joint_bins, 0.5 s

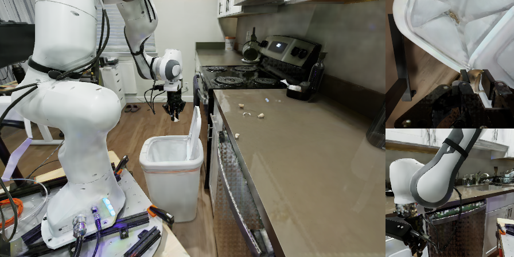R joints 34 22 -3 -125 2 144 120, 472 285 -96, -4 -1 -100, 100 -1 -4, 23. Camera -27 -492 350, 55 68 -49, 78 -63 0

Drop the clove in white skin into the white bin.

134 155 128 137 129 146 132 0
